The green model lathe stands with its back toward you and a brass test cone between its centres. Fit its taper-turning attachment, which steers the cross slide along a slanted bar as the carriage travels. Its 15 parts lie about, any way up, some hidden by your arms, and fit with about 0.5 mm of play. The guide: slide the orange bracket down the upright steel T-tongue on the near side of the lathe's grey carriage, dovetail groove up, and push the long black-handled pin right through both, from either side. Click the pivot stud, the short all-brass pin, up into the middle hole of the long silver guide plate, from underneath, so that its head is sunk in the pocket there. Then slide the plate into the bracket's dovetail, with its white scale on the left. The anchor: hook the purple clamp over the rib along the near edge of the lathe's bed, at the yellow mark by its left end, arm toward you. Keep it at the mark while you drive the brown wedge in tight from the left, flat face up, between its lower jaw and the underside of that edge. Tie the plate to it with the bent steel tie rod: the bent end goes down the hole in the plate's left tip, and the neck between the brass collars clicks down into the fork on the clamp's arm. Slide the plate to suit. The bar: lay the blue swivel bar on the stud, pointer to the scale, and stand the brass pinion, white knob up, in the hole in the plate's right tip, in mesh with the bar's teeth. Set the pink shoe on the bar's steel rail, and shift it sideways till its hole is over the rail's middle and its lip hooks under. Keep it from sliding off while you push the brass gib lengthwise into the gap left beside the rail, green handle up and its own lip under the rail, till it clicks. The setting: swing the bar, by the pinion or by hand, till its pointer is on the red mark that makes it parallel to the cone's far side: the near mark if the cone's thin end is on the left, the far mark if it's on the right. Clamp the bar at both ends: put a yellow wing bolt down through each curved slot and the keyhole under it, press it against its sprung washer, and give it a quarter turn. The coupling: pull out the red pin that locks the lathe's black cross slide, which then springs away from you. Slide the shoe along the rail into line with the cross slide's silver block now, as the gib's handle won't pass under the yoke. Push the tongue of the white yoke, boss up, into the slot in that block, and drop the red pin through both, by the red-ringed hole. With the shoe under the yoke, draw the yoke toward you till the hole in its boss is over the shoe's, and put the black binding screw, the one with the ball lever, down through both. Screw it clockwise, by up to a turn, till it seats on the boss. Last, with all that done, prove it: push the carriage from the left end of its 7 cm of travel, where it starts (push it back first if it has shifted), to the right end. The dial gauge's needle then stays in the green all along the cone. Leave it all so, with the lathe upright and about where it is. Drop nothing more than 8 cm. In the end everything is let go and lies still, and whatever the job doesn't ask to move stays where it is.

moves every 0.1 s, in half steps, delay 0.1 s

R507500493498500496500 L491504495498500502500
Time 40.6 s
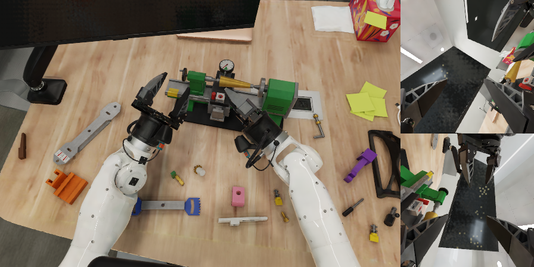C562 R518647359432475569488411456080e572652236 L487639361552459575559581503080e433657236

R516502486493500495500 L481510492495500505500
R537506469484500484500 L457522481490500513500
R551512455475500477500 L440528473484500520500
R564512444468500468500 L421538463476498531500
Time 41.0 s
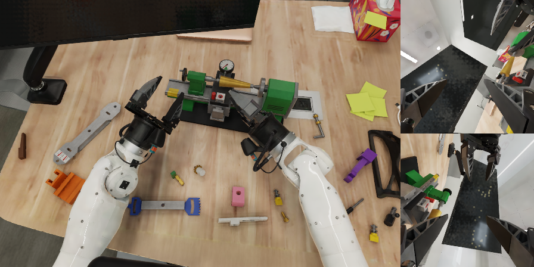C562 R522647356431486571482409464080e577650232 L481642358555467577554584498080e428656232

R567516437461500458500 L412544456468498538500
R567512437460498455500 L410542455465500543500
R561512440458498455500 L414540456465500545500
R558510445458498457500 L418536458465500545500
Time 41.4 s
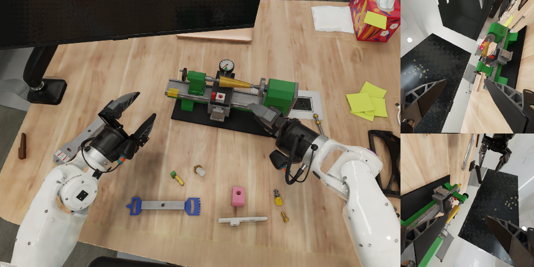C562 R536650344432525569456411490080e591641222 L464651350559502581529593477080e412647221

R556504447458498455500 L420536459463500545500
R560504450460498455500e581390520 L425532461465500547500
R561496454462498454500e574384531 L425530463465500547500
R569500455460500451500 L427530465463500545500
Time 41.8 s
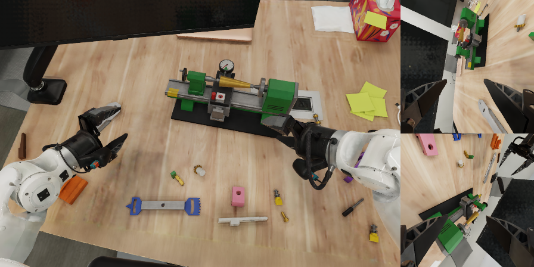C562 R546653333445564553433428516080e604625223 L448660342551542575499587451080e398636217

R568490459462498452500 L427530467465500545500
R568486461462498454500 L427530465465502545500
R568482465464500456500 L427530465463500545500
R566480466469500459500e510448547 L425530467465500545500
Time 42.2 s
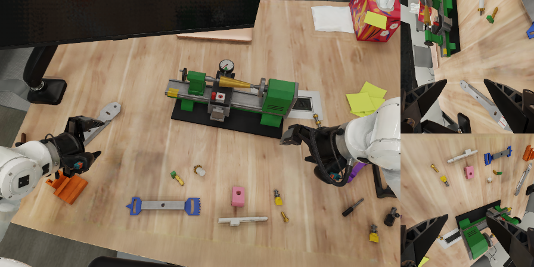C562 R560656320471592526413464534080e611611232 L432668334532575558473566430080e388625222

R562484462469500463500e519402536 L425530467465502545500
R569480469478502468500 L417534464465500545500
R573472475484502472500e513390508 L415536462465500543500
R559470485491504479500e508418501 L413538460467500540500
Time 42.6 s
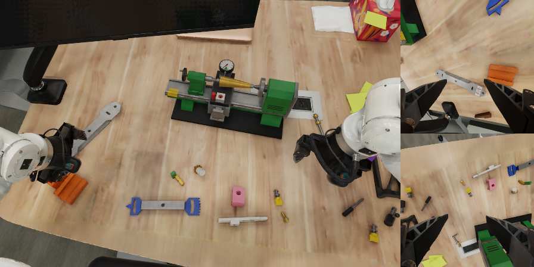C562 R569658310492600503407491537080e613598239 L416675326505593535457534416080e380614231

R544470495496504486500e504442498 L413538462468500538500e476426551
R524470511505502493500 L427534467475500527500e481434539
R508482513 L438530469481500523500
R502496504 L457522477488500514500
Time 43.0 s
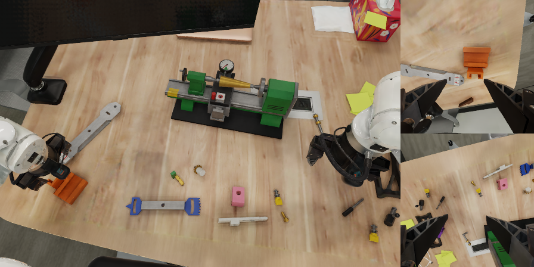C562 R576654308500600499408500538080e614588239 L400681319482597517452506412080e376603240

L472514485493500507500
L487506492
Re500488500 L496502497e499490504
Re500488500 Le499488506
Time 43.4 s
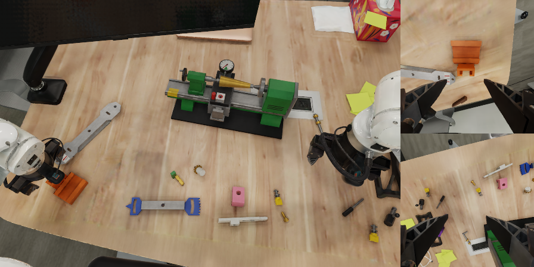C562 R576655308500600499408500538080e614588239 L395684317478597512452500412080e375601241

R503490506
hold
R499506494
R500504496
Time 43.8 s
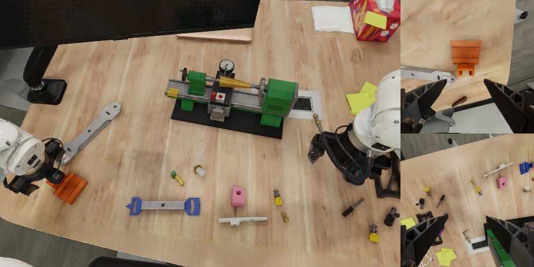C562 R576654309500600500408500538080e614587239 L395684317477597512452500412080e375599241

hold
hold
hold
hold
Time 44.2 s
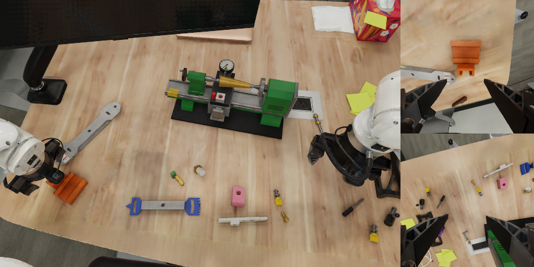C562 R576654309500600500408500538080e614587239 L395684317478597512452500412080e375599241

L500510500500500502494
L500518502500502502494
L498532500500502500491
L496538502500502500494
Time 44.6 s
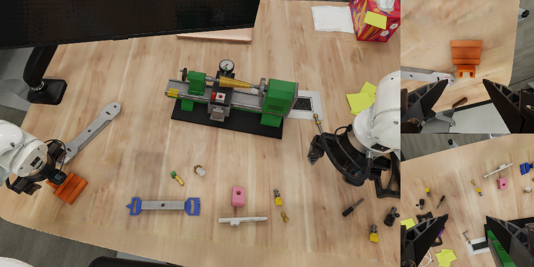C562 R576654309500600500408500538080e614587239 L395686317477596513452500413074e375597244

L496528499e500466532
L494520499498500502494
L496522499498500502494
L492522497
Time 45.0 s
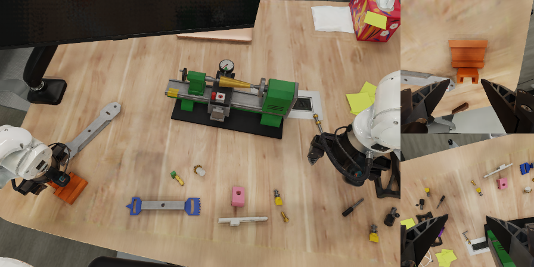C562 R576654309500600500408500538080e614587239 L395692318478597514452501412066e375590250

L491518495e505480524
L495516495e504492514
L498514498
L498514498
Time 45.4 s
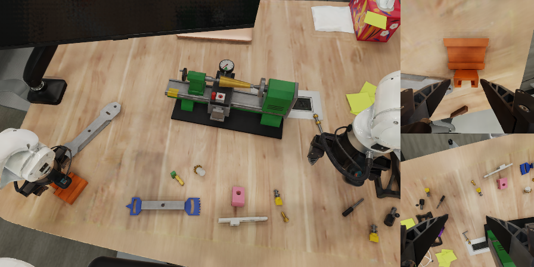C562 R576654309500600500408500538080e614587239 L394695318477596513451500413064e376584256

L498510498
L498508498
L498508500
L498504500500500500460
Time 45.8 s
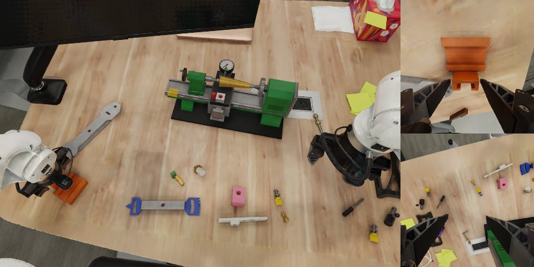C562 R576654309500600500408500538080e614587239 L394697318477596513451500413064e377583259

L500502498500500500460
L500500498500500500460
L500500498500500500460
L500500498500500500460
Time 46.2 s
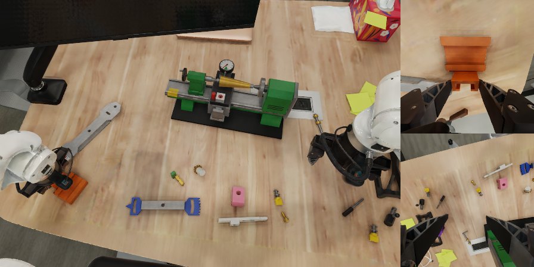C562 R576654309500600500408500538080e614587239 L394698318477596513451500413048e377583259

L502500498500500500460
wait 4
R506508497500502500500 L500488500
R511514495500504500500 L500478500
R528532482498512502500 L515458510502502498490
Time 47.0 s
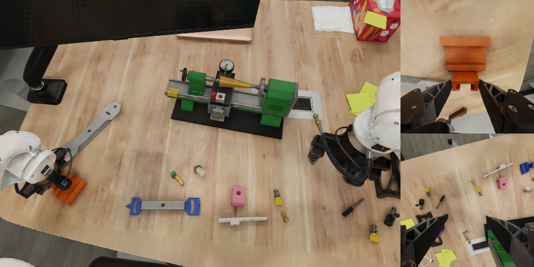C562 R577655309500600500408500539080e614587238 L393696317476596512451499413048e377584258

R541546477499518504500 L528444517502504498490
R558562467499530506500 L569450536504514498490
R566572462501538508500 L601464548504522498490
R571576455499544510500 L607472547499530504490e561424619
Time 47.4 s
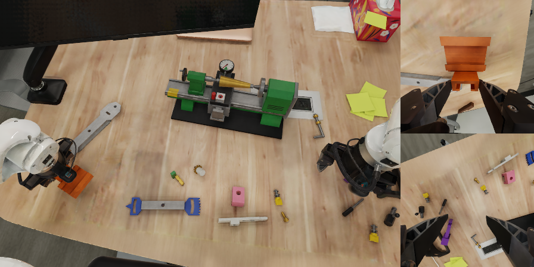C562 R585664305496600502415495552080e615588230 L403687322479597515447501415048e378581259

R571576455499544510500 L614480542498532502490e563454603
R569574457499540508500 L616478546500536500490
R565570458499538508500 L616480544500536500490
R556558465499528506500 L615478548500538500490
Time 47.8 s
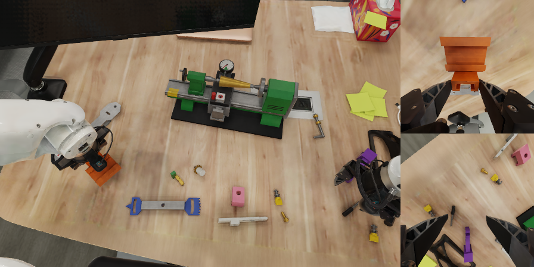C562 R597678298489599506434488574080e615589220 L426682331481596519429500430048e391570280

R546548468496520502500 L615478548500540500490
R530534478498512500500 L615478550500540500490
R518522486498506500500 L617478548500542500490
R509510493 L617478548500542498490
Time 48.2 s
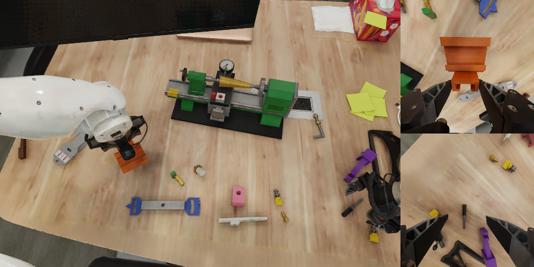C562 R605686294487599507445487582080e615589217 L449678340487597522412499453048e405566292

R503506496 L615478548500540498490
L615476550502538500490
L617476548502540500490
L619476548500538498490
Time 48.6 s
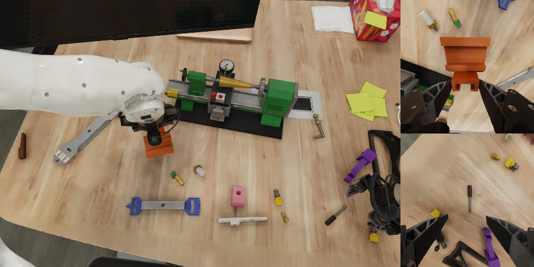C562 R606687293487599507445487583080e615589217 L472673349494597525402499481048e420565300

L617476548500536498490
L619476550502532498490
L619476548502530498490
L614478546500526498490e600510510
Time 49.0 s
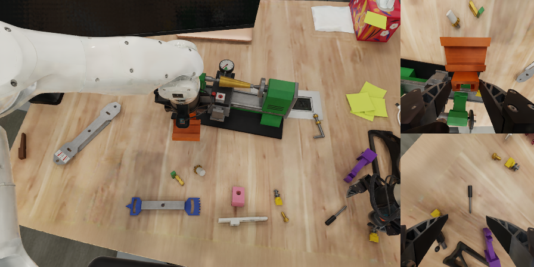C562 R606687293487599506445488583080e615589217 L495668359501597525400499506048e436566305

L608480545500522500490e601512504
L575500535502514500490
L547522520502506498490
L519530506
